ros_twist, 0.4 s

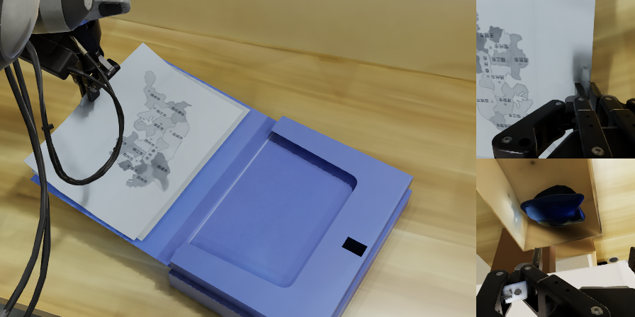R 347 -361 376, 45 2 -89, -1 100 1, 87. L 425 504 119, 0 -2 -100, -2 100 -2, 9. Camera -78 -110 954, 50 33 -80, 55 -83 0

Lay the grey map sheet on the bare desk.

right_twist: {linear: {x: 0.000, y: 0.000, z: 0.000}, angular: {x: 0.00, y: 0.00, z: 0.00}}
right_gripper: {position: 0.087}
left_twist: {linear: {x: 0.001, y: 0.065, z: -0.003}, angular: {x: 0.00, y: 0.00, z: 0.00}}
left_gripper: {position: 0.000}
